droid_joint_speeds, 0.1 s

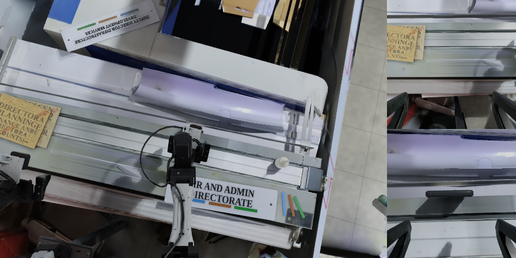R joints 12 112 80 -21 8 11, 495 -150 104, 61 -2 -80, -3 -100 1, 98. L joints 14 76 98 -84 7 12, 272 276 325, 49 0 -87, 0 -100 0, 98. Camera 328 -194 1223, 19 4 -98, 20 -98 0

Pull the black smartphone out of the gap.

[-0.01, 0.12, 0.06, 0.02, -0.01, -0.01, 0.00, 0.00, 0.00, 0.00, 0.00, 0.00, 0.00, 0.00]
